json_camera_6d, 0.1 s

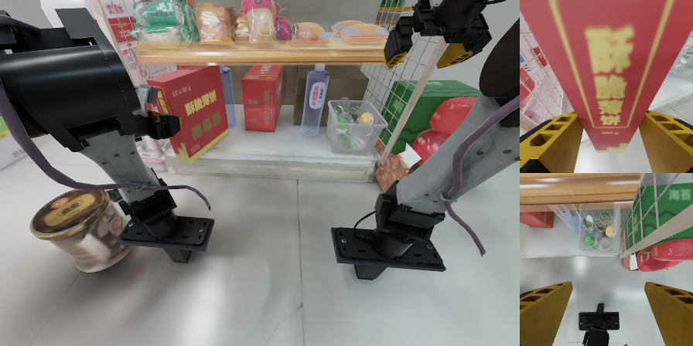R 340 -241 415, 8 35 93, 99 5 -10, 94. L -275 -166 583, 45 -42 79, 89 28 -36, 64. Camera 422, -2 -75 -66
{"right": {"position": [0.340, -0.241, 0.415], "rotation": [0.086, -0.936, 0.340, 0.993, 0.053, -0.104], "gripper": 0.094}, "left": {"position": [-0.275, -0.166, 0.583], "rotation": [0.068, -0.865, -0.498, 0.893, 0.275, -0.357], "gripper": 0.064}}

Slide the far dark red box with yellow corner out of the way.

{"right": {"position": [0.340, -0.241, 0.415], "rotation": [0.086, -0.936, 0.340, 0.993, 0.053, -0.104], "gripper": 0.094}, "left": {"position": [-0.291, -0.167, 0.578], "rotation": [0.027, -0.872, -0.489, 0.952, 0.171, -0.252], "gripper": 0.058}}
